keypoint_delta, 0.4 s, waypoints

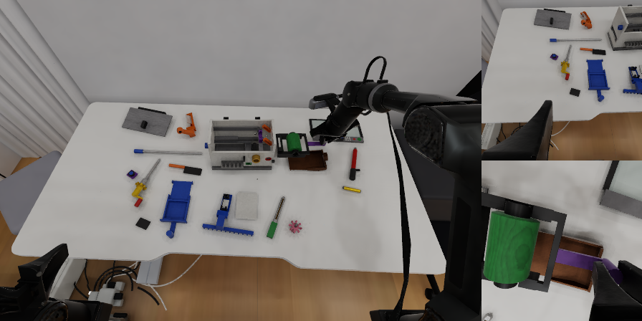R 268 591 463, -4 99 16, 96 0 27, 16. L -305 344 72, 3 65 76, 100 2 -5, 100. Camera 684, 0 84 54, 100 0 0

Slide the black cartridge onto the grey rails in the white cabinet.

R494501500516500504485500495 L500500500
